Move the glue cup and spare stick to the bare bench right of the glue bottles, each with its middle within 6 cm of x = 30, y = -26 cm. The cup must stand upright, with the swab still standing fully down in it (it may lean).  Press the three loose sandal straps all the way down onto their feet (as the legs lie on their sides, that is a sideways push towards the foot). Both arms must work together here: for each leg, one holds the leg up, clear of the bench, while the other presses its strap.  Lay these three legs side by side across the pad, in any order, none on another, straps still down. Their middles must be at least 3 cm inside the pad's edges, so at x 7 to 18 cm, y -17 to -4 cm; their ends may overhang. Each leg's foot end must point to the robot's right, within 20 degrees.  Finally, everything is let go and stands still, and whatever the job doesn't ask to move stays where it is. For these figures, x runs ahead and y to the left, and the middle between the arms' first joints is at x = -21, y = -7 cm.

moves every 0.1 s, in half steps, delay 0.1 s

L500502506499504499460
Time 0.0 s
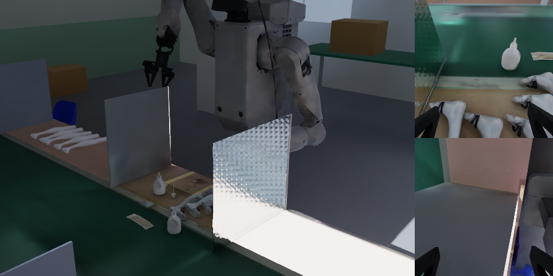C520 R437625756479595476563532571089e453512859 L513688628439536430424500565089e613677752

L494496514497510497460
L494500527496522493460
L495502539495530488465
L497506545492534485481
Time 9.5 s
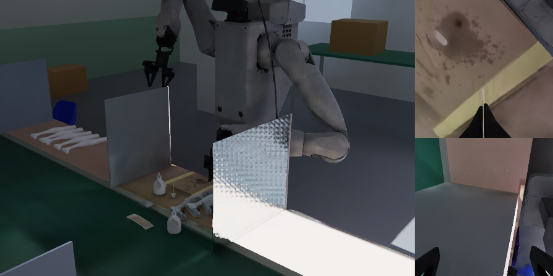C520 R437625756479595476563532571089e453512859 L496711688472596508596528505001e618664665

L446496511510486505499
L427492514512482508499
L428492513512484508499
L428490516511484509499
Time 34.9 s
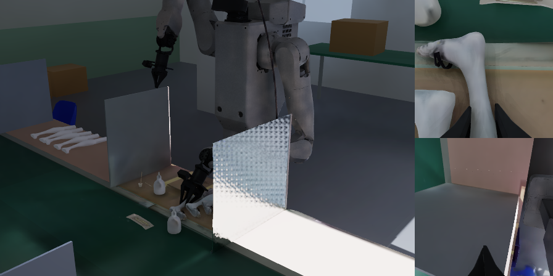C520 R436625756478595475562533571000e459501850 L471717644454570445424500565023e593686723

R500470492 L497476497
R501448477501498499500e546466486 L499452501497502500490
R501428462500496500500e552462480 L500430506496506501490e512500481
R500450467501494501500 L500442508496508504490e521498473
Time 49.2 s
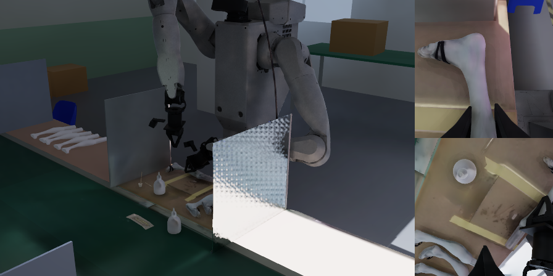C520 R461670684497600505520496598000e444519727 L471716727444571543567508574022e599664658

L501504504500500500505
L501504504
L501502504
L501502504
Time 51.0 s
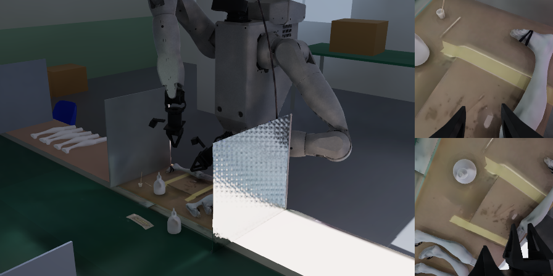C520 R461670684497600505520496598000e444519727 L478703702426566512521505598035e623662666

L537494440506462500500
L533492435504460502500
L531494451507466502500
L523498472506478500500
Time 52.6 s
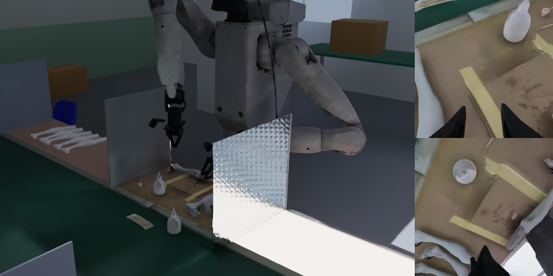C520 R461670684497600505520496598000e444519727 L490700676427563474466499594035e638660678

hold
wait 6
Le499502501
L496498498e497504505
L490496498500500503500e494510511
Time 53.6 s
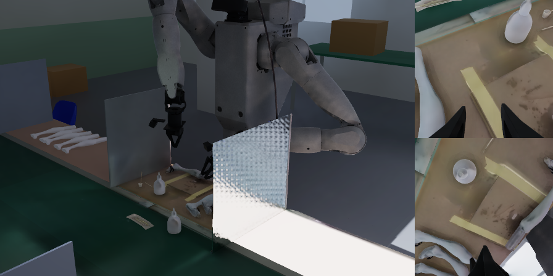C520 R461670684497600505520496598000e444519727 L490699675427563474465499594035e638661679

L485494495e490516519
L482494495497498503500e487520525
L479492495497498505500e484524530
L476494492497498505500e484526536
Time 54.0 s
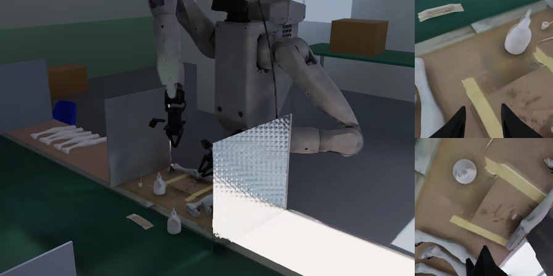C520 R461670684497600505520496598000e444519727 L486696674425560473465498593035e636664682

L478496487497496503500e481528541
L477496486497496503500e478530547
L475494484498496504500e476530551
L478498482498494504500e477530555
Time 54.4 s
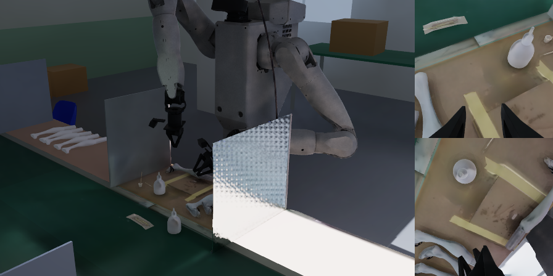C520 R461670684497600505520496598000e444519727 L482694671423556469462499593035e632669690

L483502481498494504500e475530560
L486504478499492501500e472528562
L490508477500490500500e471528564
L491508478500490500500e468526566
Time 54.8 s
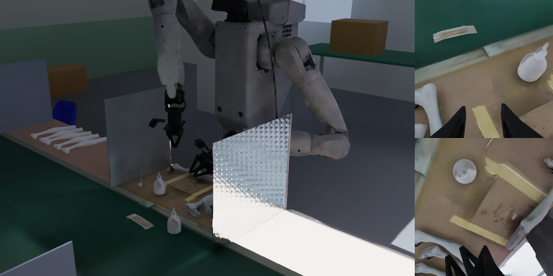C520 R461670684497600505520496598000e444519727 L478693665424553464457500590035e626675703

L496512474500490497500e469522568
L501520475502490496500e468520569
L506522473503488497500e469516568
L511526477503488495500e469514568
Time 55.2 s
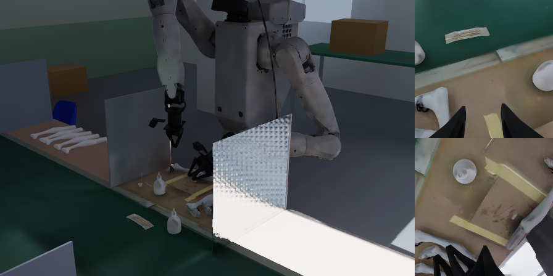C520 R461670684497600505520496598000e444519727 L478694659427554458451501587035e621679714

L514530480505490493500e471510566
L517530480503490495500e471508564
L519532483505488493500e473506559
L521534487506488492500e473504557
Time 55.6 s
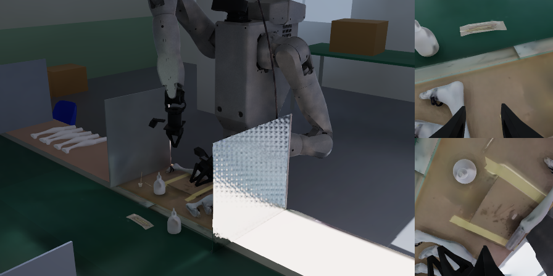C520 R461670684497600505520496598000e444519727 L481698653432557453444501583035e615681726

L520532490507490493500e474502552
L522530488505492493500e478500547
L523532493505494493500e482500540
L519530497505494493500e485498535
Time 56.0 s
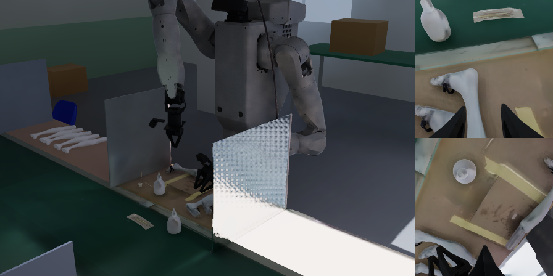C520 R461670684497600505520496598000e444519727 L485703650438561451439501579035e610681735

L516524499506494495500e487498528
L510518499504496496500e489498521
L507512499e495500512
L506510500e500500506
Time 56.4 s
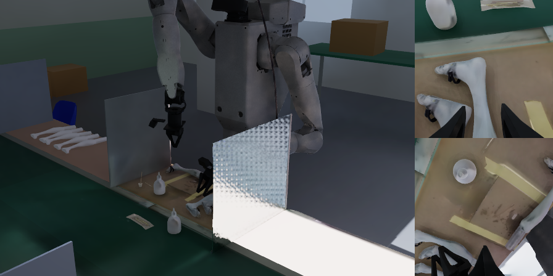C520 R461670684497600505520496598000e444519727 L488707649441563450436500577035e608681740

L504508502
L503506500
L501504501
L501504501
L501504501
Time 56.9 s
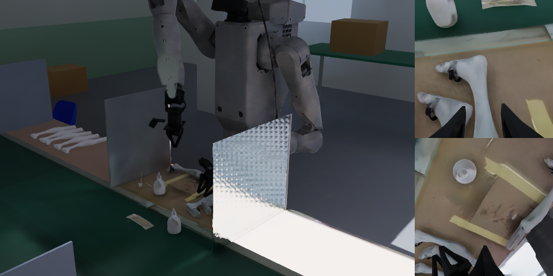C520 R461670684497600505520496598000e444519727 L488707649441564450436500577035e608681741

hold
hold
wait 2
L498510504
L497520508499502499500
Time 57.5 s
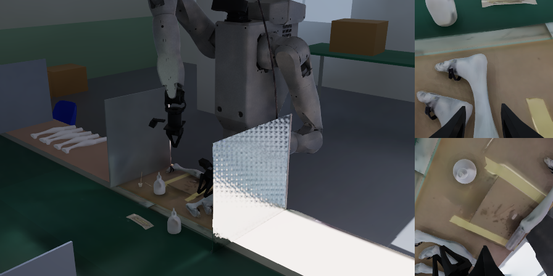C520 R461670684497600505520496598000e444519727 L489708649441564450436501577035e608681741

L498534507
L498538507
L501534501
L501526499
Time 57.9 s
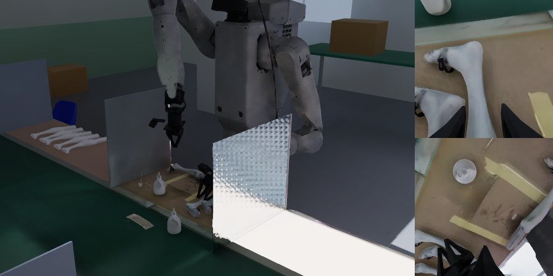C520 R461670684497600505520496598000e444519727 L488714651442565451436501577035e608681741

L499512499499502501464
L499502499499502501464e508500491
L499500499500500500475
L500500497500500500476
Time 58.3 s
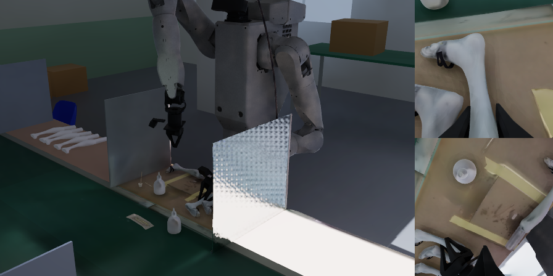C520 R461670684497600505520496598000e444519727 L488717651441564451437502577025e609681741

L499498499501500501476
hold
L500488497
L499478499
L498456504497502500490
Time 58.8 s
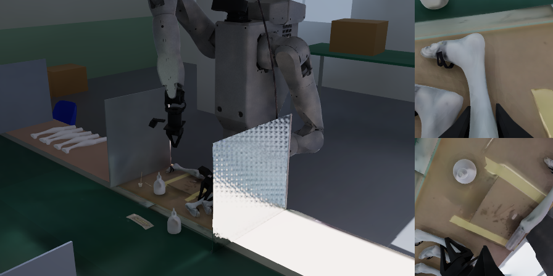C520 R461670684497600505520496598000e444519727 L489716651442565452437501578025e609681740

L497434505496504501490
L490432519491514502490
L488444529487522504490
L488466543483530502490
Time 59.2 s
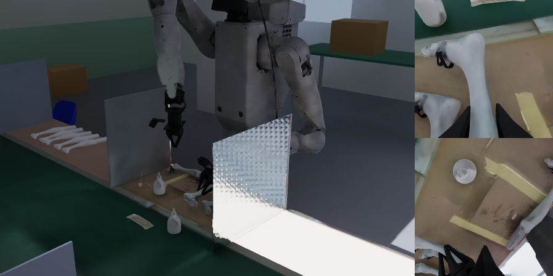C520 R461670684497600505520496598000e444519727 L486706656437563455444503583025e613680737

L489476545480532502490
L487482549479532503490
L487482549479532503490
L484482549480534505490e549482426
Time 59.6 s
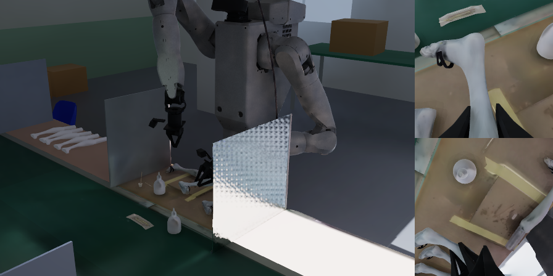C520 R461670684497600505520496598000e444519727 L483703666426556462464514592025e624678727

L483480547481534503490e540484422
L481476539479534503490
L478472536476534506490
L477474540478534506490
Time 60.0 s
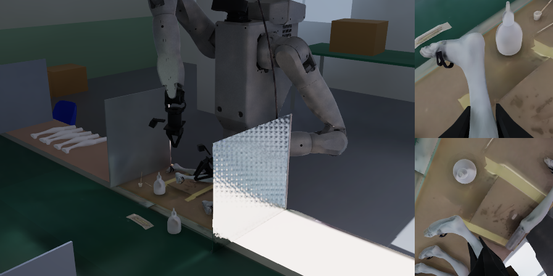C520 R461670684497600505520496598000e444519727 L480701676419552474484523596025e630675715

L478478544480534505490
L477474540480532505490
L477470534481530506490
L483474517487518506490
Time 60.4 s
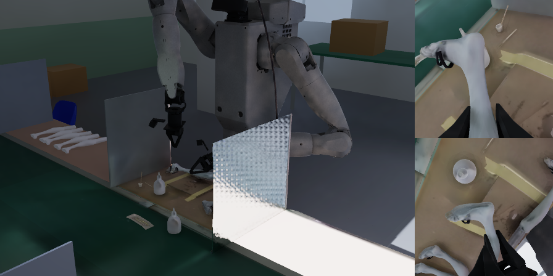C520 R461670684497600505520496598000e444519727 L476699687413548488506534594025e632673704

L484464512490514504490
L481452517490514504490
L478446512493512504490
L482450498496504504490
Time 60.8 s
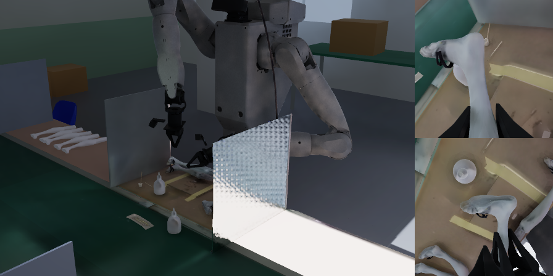C520 R461670684497600505520496598000e444519727 L473693692411546496516539591025e630672698

L492470494
L496484498
L497492500
L497494500
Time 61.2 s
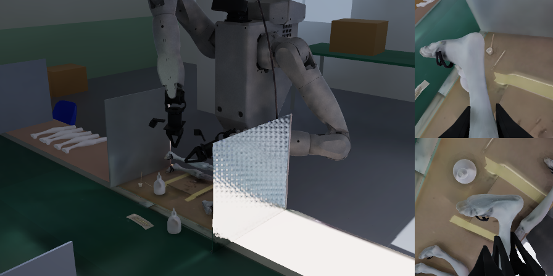C520 R461670684497600505520496598000e444519727 L471689691411545496516541590025e628673696

L499494499
L499494499
L499494499
L499494499
L499496499
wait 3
R503512500
R506524500
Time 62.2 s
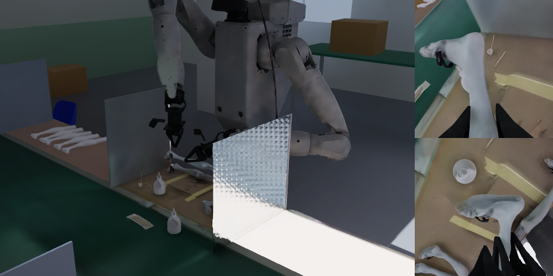C520 R461670684497600505520496598000e444519727 L471688691411545496516541590025e628673696

R508530503
R506520500
R503520500
R504524499
